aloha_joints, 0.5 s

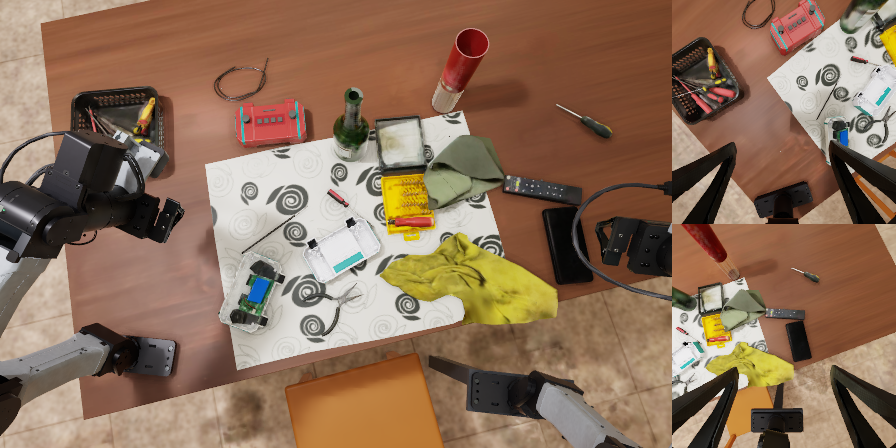R joints -12 76 98 -83 -7 -10, 274 -438 315, 50 2 -87, 0 -100 -2, 98. L joints -20 77 84 -76 -1 -2, 266 303 242, 35 -10 -93, -32 -95 -1, 98. Camera 102 -18 946, 22 2 -98, 10 -99 0
[-0.358, 1.342, 1.466, -1.325, -0.024, -0.030, 1.00, -0.217, 1.325, 1.716, -1.457, -0.125, -0.182, 1.00]

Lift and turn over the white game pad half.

[-0.615, 1.475, 1.442, -1.224, -0.085, -0.152, 1.00, -0.217, 1.325, 1.716, -1.457, -0.125, -0.182, 1.00]
